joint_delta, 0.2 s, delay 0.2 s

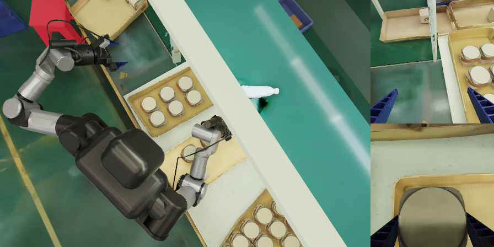R joints -30 -10 17 -101 5 90 -51, 478 -167 88, 57 -13 -81, -23 -97 0, 84. L joints 45 66 59 -121 109 51 119, 343 429 338, 77 -29 -57, -36 -93 -2, 103. Camera 160 -156 1404, 13 12 -98, 68 -73 0

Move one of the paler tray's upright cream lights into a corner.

R491459538517464480545459
